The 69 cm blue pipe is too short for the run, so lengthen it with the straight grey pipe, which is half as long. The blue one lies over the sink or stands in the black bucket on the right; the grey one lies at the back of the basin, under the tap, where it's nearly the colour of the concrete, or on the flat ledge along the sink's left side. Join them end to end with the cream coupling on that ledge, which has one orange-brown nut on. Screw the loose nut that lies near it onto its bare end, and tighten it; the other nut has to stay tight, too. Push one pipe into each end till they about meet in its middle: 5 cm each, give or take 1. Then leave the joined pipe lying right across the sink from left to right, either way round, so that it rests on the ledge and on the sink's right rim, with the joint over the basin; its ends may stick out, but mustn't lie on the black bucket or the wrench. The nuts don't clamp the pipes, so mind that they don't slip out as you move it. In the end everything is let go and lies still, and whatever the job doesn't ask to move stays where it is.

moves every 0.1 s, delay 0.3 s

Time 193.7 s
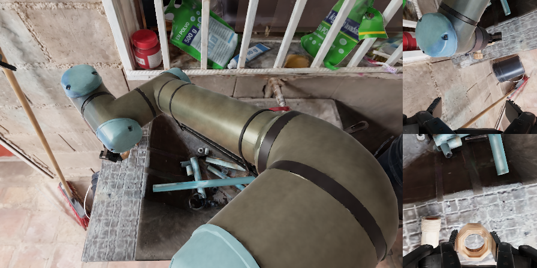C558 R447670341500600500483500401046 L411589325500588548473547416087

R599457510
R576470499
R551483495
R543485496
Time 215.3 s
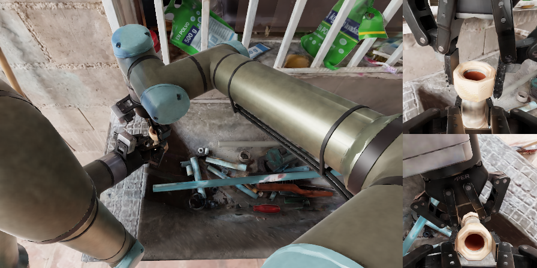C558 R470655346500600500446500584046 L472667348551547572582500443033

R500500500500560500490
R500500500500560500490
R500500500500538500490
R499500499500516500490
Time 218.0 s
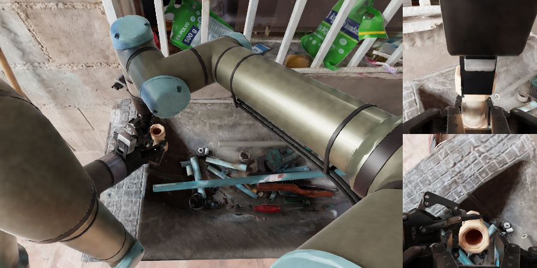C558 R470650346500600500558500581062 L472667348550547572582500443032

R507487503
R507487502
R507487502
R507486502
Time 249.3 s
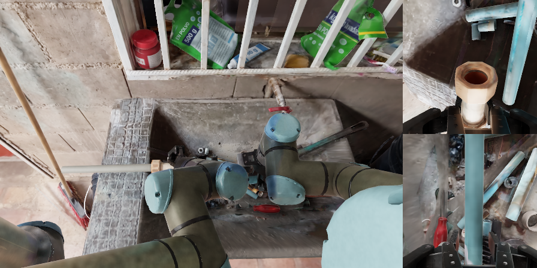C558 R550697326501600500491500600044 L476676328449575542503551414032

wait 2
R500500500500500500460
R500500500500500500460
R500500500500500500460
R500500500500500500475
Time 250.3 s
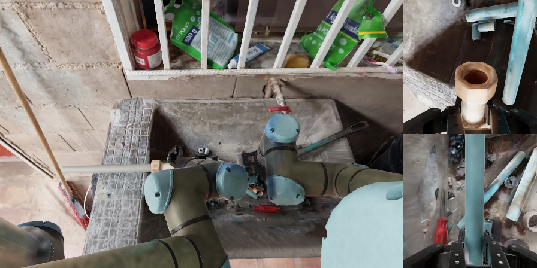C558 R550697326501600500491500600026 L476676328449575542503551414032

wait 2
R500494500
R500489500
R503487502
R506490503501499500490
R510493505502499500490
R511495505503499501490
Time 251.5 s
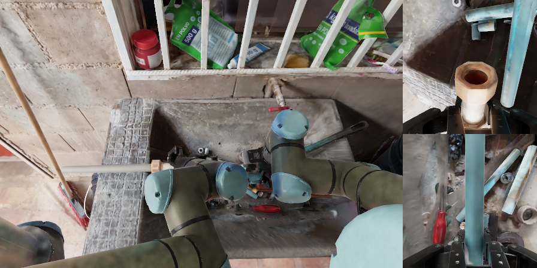C558 R554693327501600502490498599026 L476676328449575542503551414032

R514497506503499500490
R514497505503499501490
R514497506504499501490
R513498506504499501490
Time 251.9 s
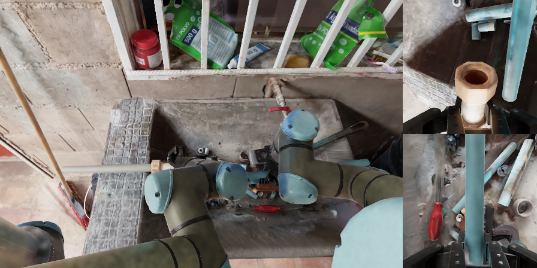C558 R559692329500600506488494599026 L476676328449575542503551414032

R513498506503498500490
R513497505503498500490
R514497505503499501490
R514497506503499501490
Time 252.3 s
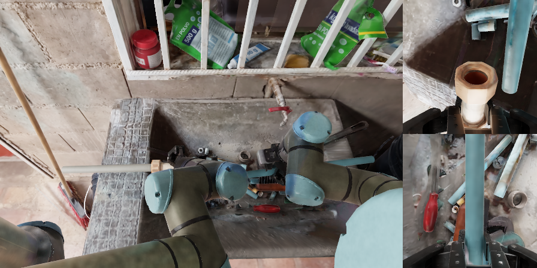C558 R564692331499599510486490599026 L476676328449575542503551414032

R513498506503499501490
R513497506503498500490
R514497505503499500490
R514497505503499500490
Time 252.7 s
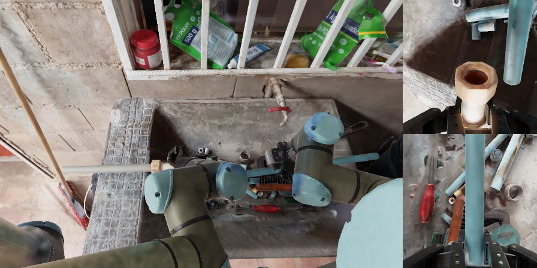C558 R569691333498599513485486598026 L476676328449575542503551414032

R513497506504499501490
R513497506504498501490
R512496506503498501490
R511496506503499500490
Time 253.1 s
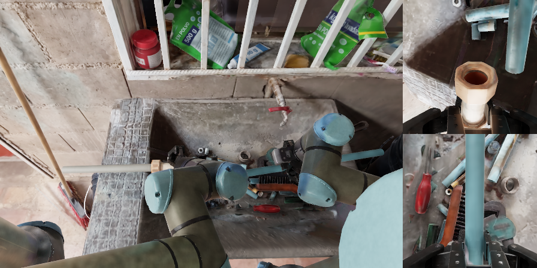C558 R574690335498599517483483597026 L476676328449575542503551414032

R510494507503499500490
R510494508503499500490
R509493508502499501490
R508492509502499501490
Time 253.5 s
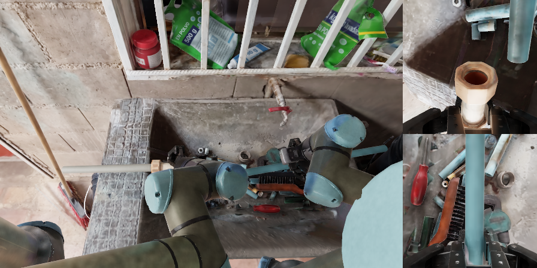C558 R578689337496598521482479596026 L476676328449575542503551414032

R507491509
R506491509
R505490509502500500490
R504489509
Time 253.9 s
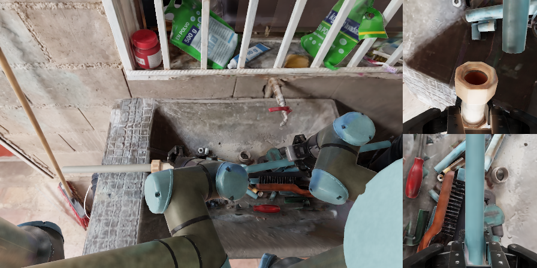C558 R581687340495597523481476595026 L476676328449575542503551414032

R503488510
R502488511501499500490
R501488510
R501487510
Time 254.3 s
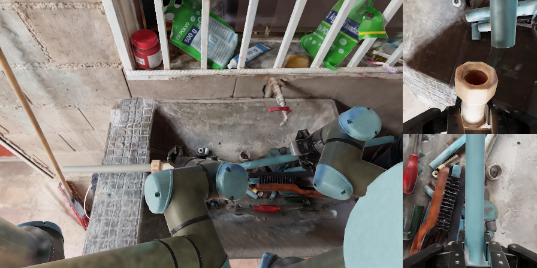C558 R583684343495597525481475595026 L476676328449575542503551414032

R502487510502499500490
R502487511
R501492507
R500495504
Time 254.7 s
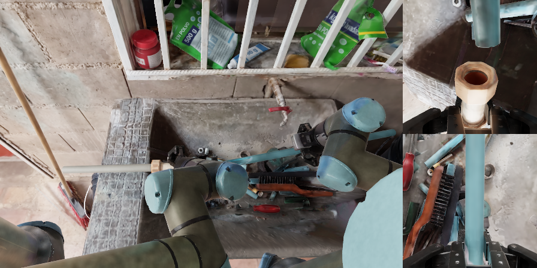C558 R584680346495597526480474594026 L476676328449575542503551414032

hold
hold
hold
hold
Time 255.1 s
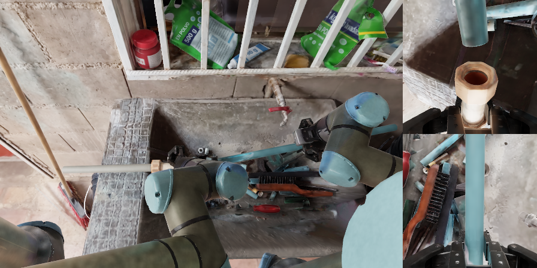C558 R584677348494596527479473594026 L476676328449575542503551414032

R495497497
R491494495500501499490
R490494494
R488497497
R486500498
R489500500
R490501499
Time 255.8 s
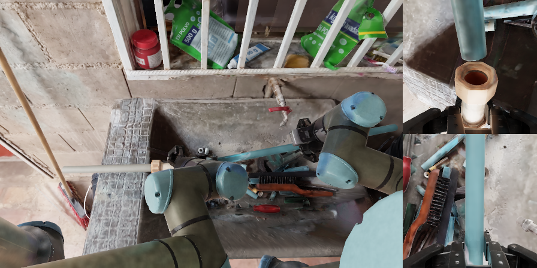C558 R581675347495596527480473594026 L476676328449575542503551414032

R488501500
R489501500
R490502499
R489504497
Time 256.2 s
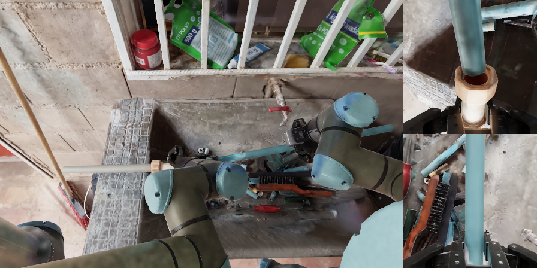C558 R577676347495596527480473594026 L476676328449575542503551414032

R489505497
R492503498
R493502499
R493501499
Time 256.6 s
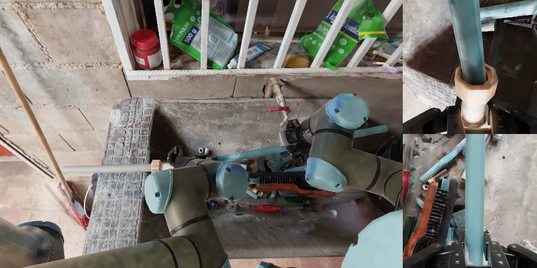C558 R572676346495596527480473594026 L476676328449575542503551414032

R495501500
R497501499492500498490
R498501499484500497490
R499500497478500495490
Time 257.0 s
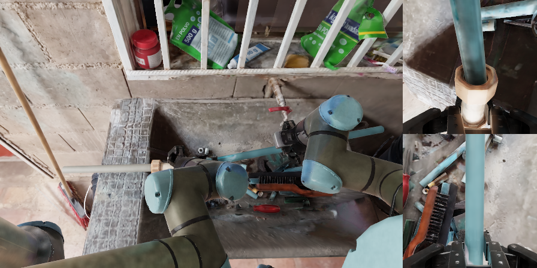C558 R570677346496596527480473594026 L476676328448575542503551414032

R500500495477501496490
R500499492482502496490
R500500491488503498490
R500500490492504499490
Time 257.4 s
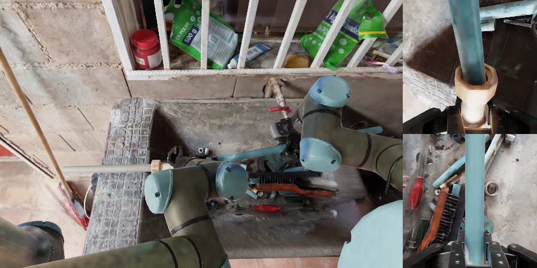C558 R570677345500600508479492598026 L476676328448575542503551414032

R500500491493503499490
R500500491493503499490
R500501492495502499490
R499501493495502500490
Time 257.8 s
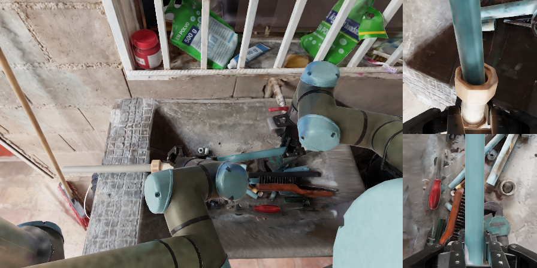C558 R570676342503600492483509598026 L476676328448575542503551414032

R499501494496502500490
R499500495496502500490
R499501495496501500490
R499500496497501500490
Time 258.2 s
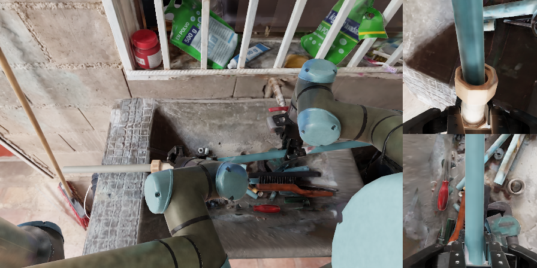C558 R571676339504599485486515598026 L476676328448575542503551414032

R499501496497501500490
R499501496
R499500497498501500490
R499500497498501500490
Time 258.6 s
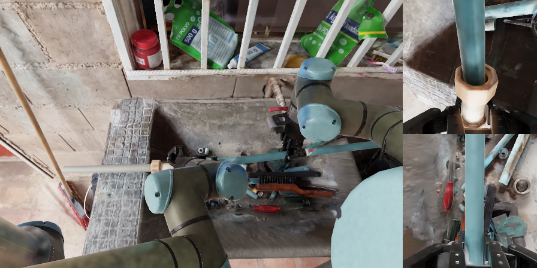C558 R571676337504598481488520597026 L476676328448575542503551414032

R499500497
R499501497498501500490
R499501497497501500490
R499500497497501500490
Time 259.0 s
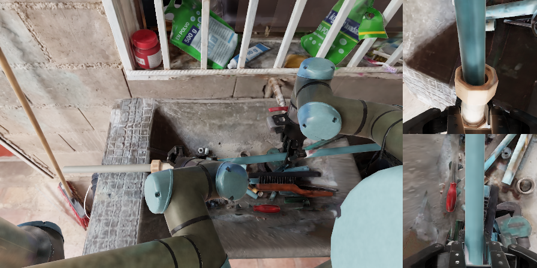C558 R571676336504598478489522597026 L476676328448575542503551414032

R499500497
R499500497498501500490
R499500497
R499500497497501500490
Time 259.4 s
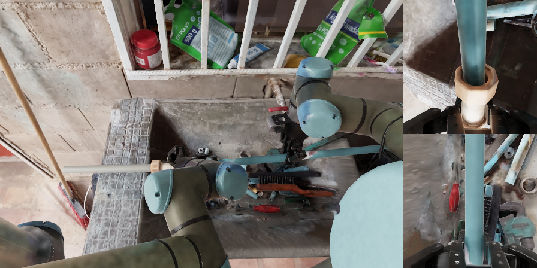C558 R571676335504597476491525596026 L476676328448575542503551414032

R499501497
R499501498
hold
hold
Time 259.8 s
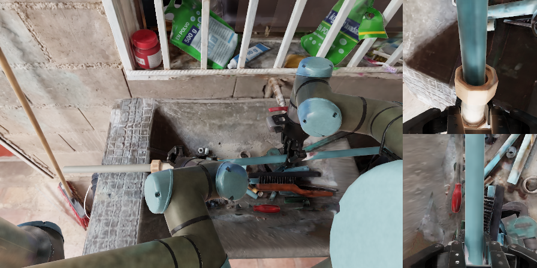C558 R571676334504596473492527596026 L476676328448575542503551414032

hold
R499499495501502500490
R499499492503503500490
R499498491504503500490
R499499493504503500490
R499498493503503500490
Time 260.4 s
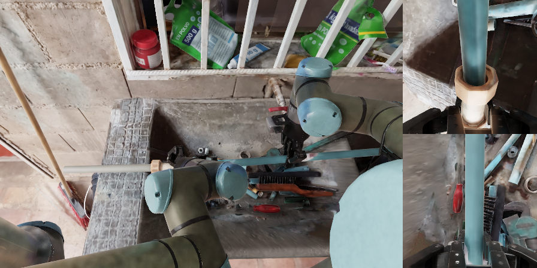C558 R571676333504596473493527596026 L476676328448575542503551414032

R499499492503503500490
R499499495503502500490
R497500496506501500490
R496500497508501501490
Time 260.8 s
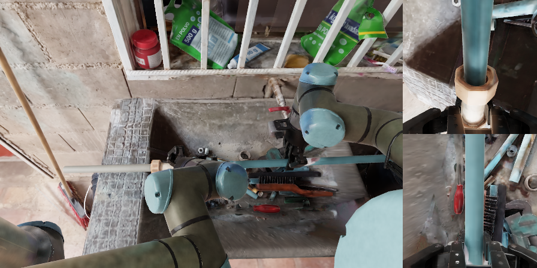C558 R571675330504597477497523597026 L476676328448575542503551414032

R494500497510501501490
R493500499508501501490
R494500501507500500490
R493500501505500501490
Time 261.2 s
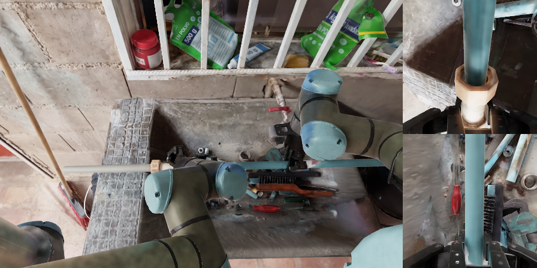C558 R570675329503599485498515599026 L475676328448575542503551414032

R493500501505500501490
R493500500504500502490 L502500500
R492500501504500501490 L503500501
R492500500504499502490 L503500501
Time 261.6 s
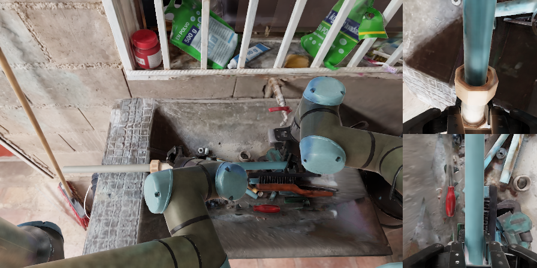C558 R569675329504600493499507600026 L475676328448574542503551414032

R492500501504499501490 L504499501
R492501500504499502490 L505499500
R492501501504500501490 L504499500
R493501500505500501490 L506499501
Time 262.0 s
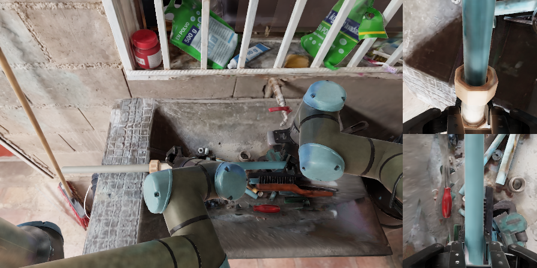C558 R568675329504600498499502600026 L475676328448574542503551414032

R491500500505500501490 L506499501
R492500500505499501490 L506499501
R491500500505499501490 L506499501
R493501500505499501490 L506499501
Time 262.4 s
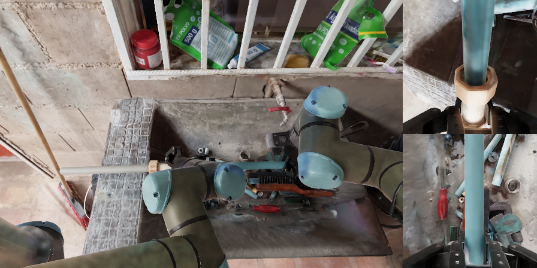C558 R567675329503600504499496600026 L474676328448574542503551414032

R500500500500500500490 L505499501
R500500500 L506499501
R505500501
R503500500
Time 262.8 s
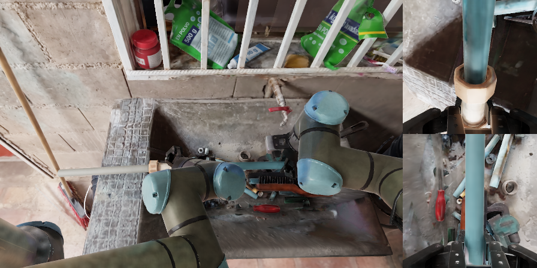C558 R566676329503600508498492600026 L475676328448574542503551414032

hold
hold
hold
hold
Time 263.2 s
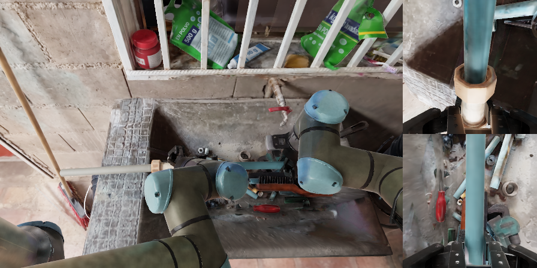C558 R566676329502600506498494600026 L476676328449575542503551414032

hold
R501506500 L499506499
R500512500 L499510499500500501490
R500511500 L499510499
R500511500501500500490 L499509500
R499511500 L499510500500500501490
R499511500 L498508500
R499510500500500501490 L498507500
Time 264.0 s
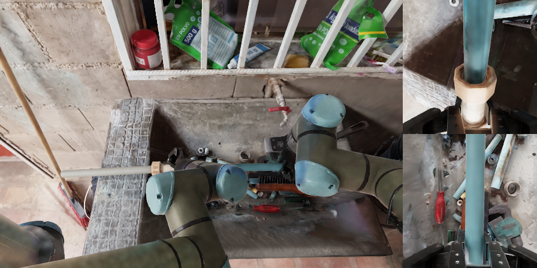C558 R566679329502600506498494600026 L476679328448574542503551414032

R499510500 L499507500
R498511500 L499509500500500501490
R498509501 L499508500
R498509501500500501490 L498507500
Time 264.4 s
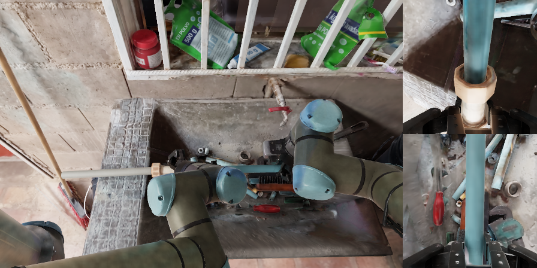C558 R566682329502600507498493600026 L475681328447574542503551414032

R499509500 L499507500
R499507500 L499506500
R499506500 L499505500
R499506500 L498504501500500501490
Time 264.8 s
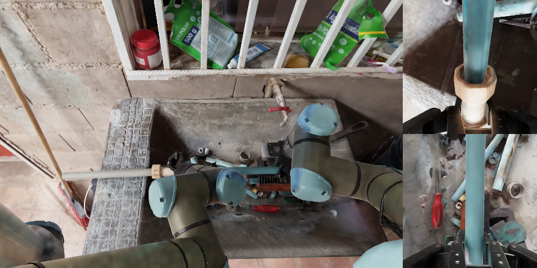C558 R565686329501600507498493600026 L475684328447573542502551414032

R499507500500500501490 L498504500
R499506500 L498504501
R499505500 L499504500
R499503500 L499503500
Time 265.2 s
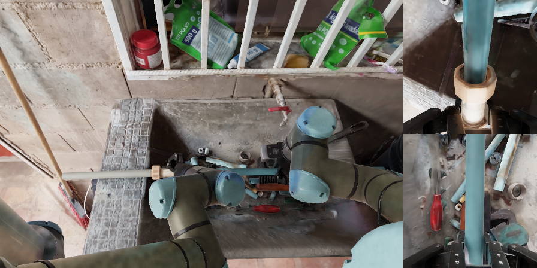C558 R565688329500600507498493600026 L474686328446573542502551414032

R499504500 L499503500
R499504500 L499503500
R499504500 L499503500
R499503500 L499503500
